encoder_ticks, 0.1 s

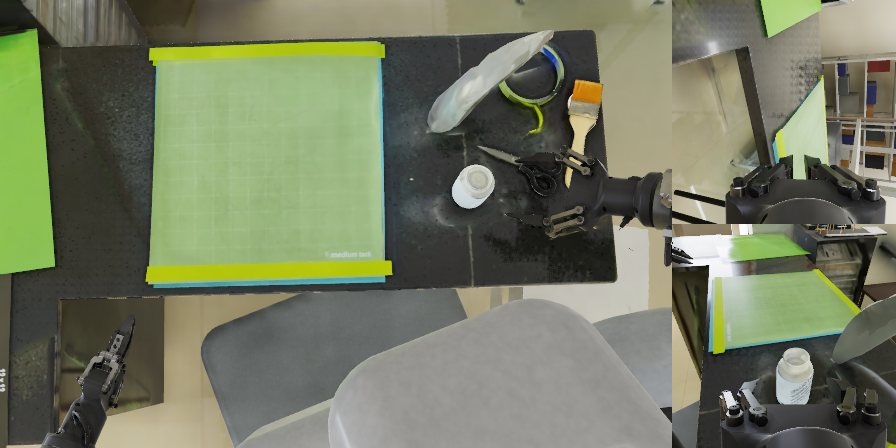R joints -33 -26 -61 119 51 34 -21, 251 -297 97, 48 67 -56, 83 -56 4, 75. L joints 132 -34 -50 -114 -118 20 25, 275 262 61, 73 -60 -34, 26 -22 94, 15. Camera 120 19 1215, 15 -6 -99, -37 -93 0
1668,1753,1352,3407,2630,2440,1809,75,3550,1658,1474,756,710,2275,2331,15

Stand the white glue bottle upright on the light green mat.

1707,1753,1341,3398,2662,2405,1762,76,3550,1658,1475,757,710,2275,2332,15
